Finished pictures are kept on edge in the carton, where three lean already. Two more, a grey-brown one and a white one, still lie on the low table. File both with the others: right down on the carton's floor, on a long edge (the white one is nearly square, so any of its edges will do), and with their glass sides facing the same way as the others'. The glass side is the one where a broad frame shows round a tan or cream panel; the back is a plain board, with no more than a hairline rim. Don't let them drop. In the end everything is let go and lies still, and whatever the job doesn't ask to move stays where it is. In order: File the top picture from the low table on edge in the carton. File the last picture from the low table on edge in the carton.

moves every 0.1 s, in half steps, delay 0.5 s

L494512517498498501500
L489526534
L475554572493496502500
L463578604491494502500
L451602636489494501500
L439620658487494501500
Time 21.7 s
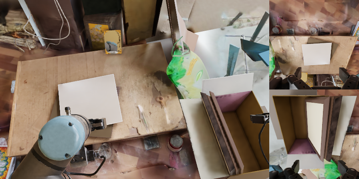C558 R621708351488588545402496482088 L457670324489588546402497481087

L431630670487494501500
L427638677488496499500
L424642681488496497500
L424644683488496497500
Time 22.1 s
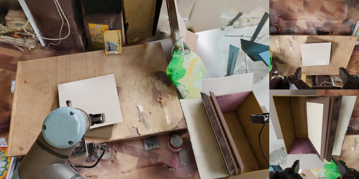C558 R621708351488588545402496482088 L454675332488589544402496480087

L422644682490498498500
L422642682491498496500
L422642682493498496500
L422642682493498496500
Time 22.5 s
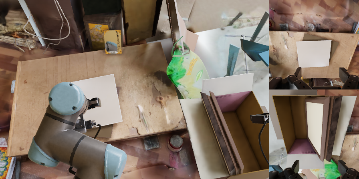C558 R621708351488588545402496482088 L447690351486591539403495478087

L422644682493498496500
L423646680493498496500
L423646680495498497500
L423648678495498497500
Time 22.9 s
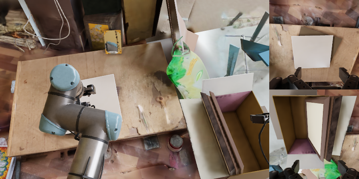C558 R621708351488588545402496482088 L438707373487593534403495477087

L423648678
L423650678497500497500
L423650678
L422652676497500495500
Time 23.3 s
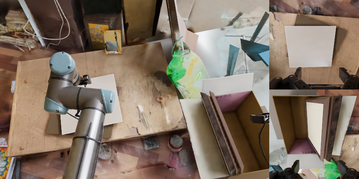C558 R621708351488588545402496482088 L429724395488594531403496476087

L422652676
L422652676501500496500
L427646665
L431640656503500497500
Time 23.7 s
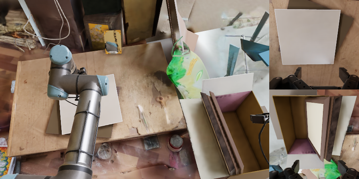C558 R621708351488588545402496482088 L420741416489595529403497475087

L443616626
L454594600
L469564564
L482540539
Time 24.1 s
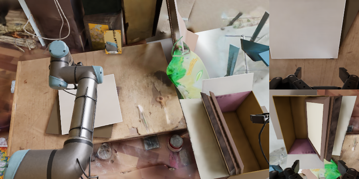C558 R621708351488588545402496482088 L411759438491595529403498475087

L491524520
L495514511
L497508505
L498504501
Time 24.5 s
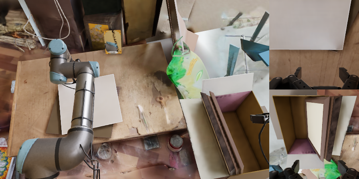C558 R621708351488588545402496482088 L403774455492595530403499475087

hold
hold
hold
hold
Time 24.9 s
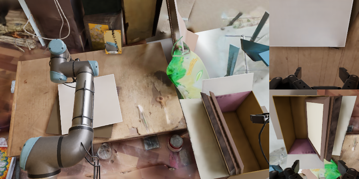C558 R621708351488588545402496482088 L402777458492595530403500475087

R487514511500492502481 L500518502502500500500
R476526523499486504481 L499536504
R447556546497470505481 L498572510
R423580567497458505490 L497604514504502501500
R396604585497448503494 L497626512
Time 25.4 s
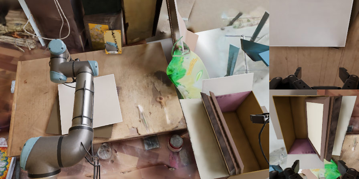C558 R621708351488588545402496482088 L402777458492595530403500475087

R375622594498440500500 L498638510
R354632594502438492500 L499622504
R342636592505438489500 L500604500
R329638580511440482500 L504572483
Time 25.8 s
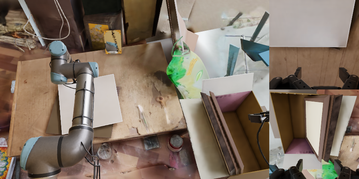C558 R617712355484589544403495475069 L402782459492595531403500475087

R321636570516442479500 L508544467
R311632552523444475500 L509524449497496497500
R304626538527446474500 L510504437495494497500
R299620518534448472500 L511496416487488495500
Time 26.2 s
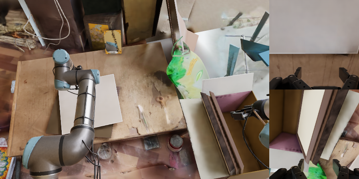C558 R604724364475589539411495455069 L402796460492595532403500476087

R295614503538448473500 L510496397481484493500
R292608483544448472500 L511496377477480492500
R291602469547450471500 L514498359475478492500
R291594452551450472500 L516496349481476493500
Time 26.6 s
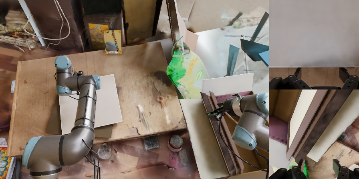C558 R583740374473589538424505435069 L402804456492595531403500476087

R291588438553450472500 L520496344486474497500
R292580424555448473500 L523494345492474498500
R293574414556448473500 L527494346496474499500
R295568406558448474500 L528494367498478500500
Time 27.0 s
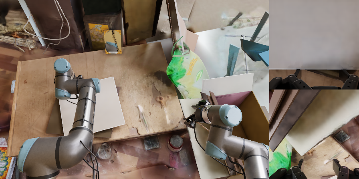C558 R559754375475585546442524422069 L403804445493597524405500470087

R297564400558448474500 L525494387500482500500
R298564396560448476500 L518482422500486500500
R298566394560448476500 L512470454500492500500
R300570395560450476500 L506456475
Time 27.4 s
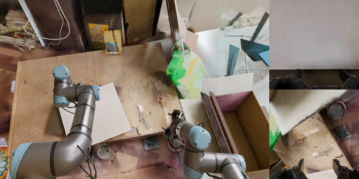C558 R534766369473577558463547420069 L405804427493598517408500460087

R302574393559450478500 L505446489
R313574400559454480500 L503440495
R326572408556458483500 L503436497
R357560422547466487500 L502422500
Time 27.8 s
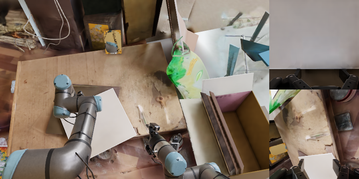C558 R509774359467565569487569429069 L408803413492598515412500453087

R386548438539472492500 L502412500
R424532458526482494500 L502410500
R455520474517488496500 L502412500
R477510486509494498500 L502434500
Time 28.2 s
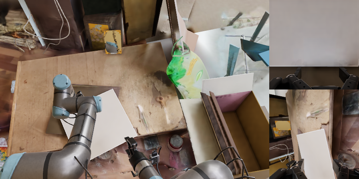C558 R485782347458551575508585447069 L408798410492599515412500452087

R489506493 L502454500
R495502497 L502472500
L502482500
L501488502
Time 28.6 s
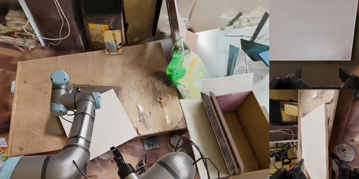C558 R470788339450539577517592464069 L408789410492599515412500452087

L501490502
L501494502
hold
hold
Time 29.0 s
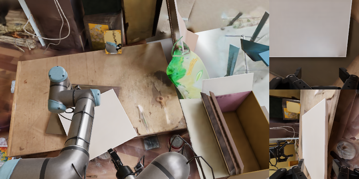C558 R468789338449538577518593467069 L408783410492599515412500452087

hold
hold
hold
hold
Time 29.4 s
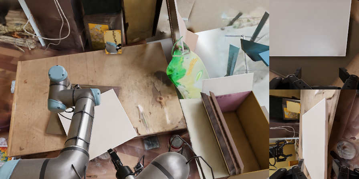C558 R468789338449538577518593467069 L408782410492598515412500452087

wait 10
R499518506 L489490493500490500500
R497534512500502498500 L480480489500480500500
R490562530 L457456474500458500500
R483582549502504499500 L437432465500440500500
R473574563 L416406456500420500500
R466560574 L400390447500406500500
R465540572 L391380441500396500500
R466528568 L384374437500392500500
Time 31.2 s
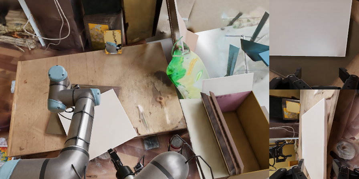C558 R468791338449538577518593467069 L408782410491599515414500449087

R472516551500500498460 L390378439501396502500
R480510536500500498460 L398384441501402502500
R488504522500500500460 L417404452501420502500
R495500513 L433422462502436500500
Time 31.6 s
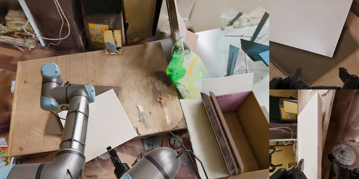C558 R465799345450537578518593468069 L399773405487599511433500426087

R496480509500500500460 L455446474502458500500
R496458507498500500461 L473464485502474500500
R495418511500500500468 L486476492502486500500
R492384514500500500468 L493484496502494500500
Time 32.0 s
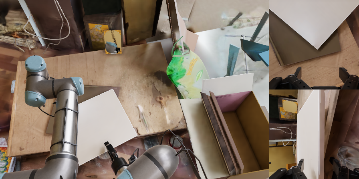C558 R462801351451537579518593468062 L386759397484599504470499404087

R491358518498500500470 L496488499
R489342520498500500471 L498490500
R485334527489500493473 L498492500
R483332533482500489475 L498494500
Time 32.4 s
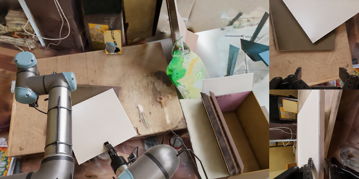C558 R461799353451537579518593468032 L380753394483599501491499400087

R476326545468500481477 L500496500
R469316556455500474478
R467304564446500470479
R468292568439500466480
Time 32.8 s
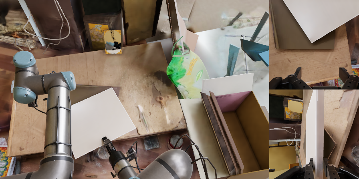C558 R460784355451538578519593467025 L379752393483599501493500400087

R493280566437494463480
R517268562436490459490
R569272547443478458490
R614276531448470460490
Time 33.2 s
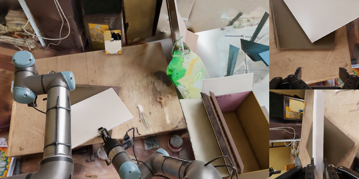C558 R456765360454550573525586456021 L379751393483598501493500400087

R659292514458460462490
R690314499467454469490
R706336487474450473490
R707356483479448476490
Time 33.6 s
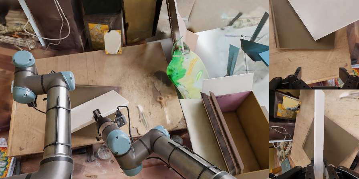C558 R454745368461571559536571440021 L379751393483598501493500400087

R705368481483448479490
R705376481485448480490
R703378482484448481490
R703380482486448482490
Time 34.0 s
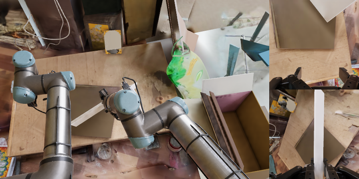C558 R473720371467587537558550435021 L379751393483598501493500400087

R705382483487448480490
R705384483487448480490
R709390482487450480490
R711398484487450480490
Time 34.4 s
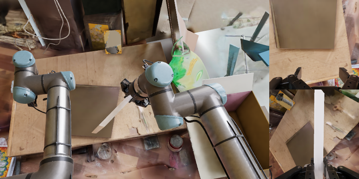C558 R498705370469592523575538446021 L379751393483598501493500400087

R716408486487452478490
R718416486489454479490
R722426487491456477490
R726436488491458477490
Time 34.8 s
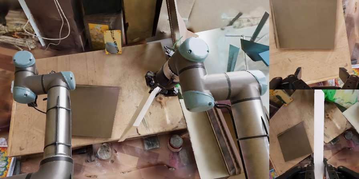C558 R519692368473595513587530460021 L379751393483598501493500400087

R728448489494460476490
R732456490496460476490
R733468492498462477490
R733474492498464477490
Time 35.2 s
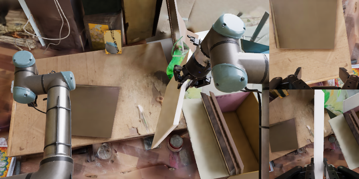C558 R545681367480598503595520477021 L379751393483598501493500400087

R735486492498466475490
R735496492498466475490
R714540493501470473490
R691580496501472471490
